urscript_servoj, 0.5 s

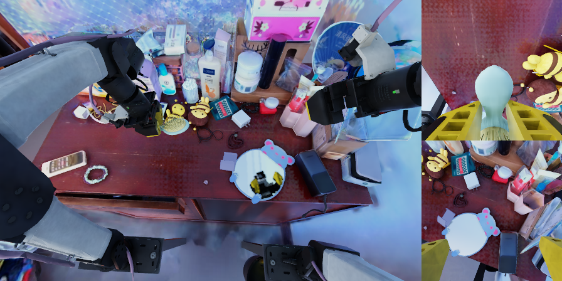R joints -8 77 89 -75 -16 -24, 298 -235 271, 47 21 -86, 36 -93 -4, 94. L joints -5 103 85 -74 15 -96, 320 169 123, -4 -26 -97, 100 2 -5, 24. Camera 54 -3 556, 47 4 -88, 5 -100 -2
servoj([-0.1333, 1.3480, 1.5523, -1.3042, -0.2799, -0.4265]) # right
rq_move(0) # right
servoj([-0.0830, 1.7909, 1.4894, -1.2892, 0.2657, -1.6778]) # left
rq_move(190) # left

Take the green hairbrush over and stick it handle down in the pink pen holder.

servoj([-0.0921, 1.3582, 1.4878, -1.2240, -0.4040, -0.5794]) # right
servoj([-0.2057, 1.8706, 1.6540, -1.3557, 0.4250, -1.7341]) # left
rq_move(220) # left
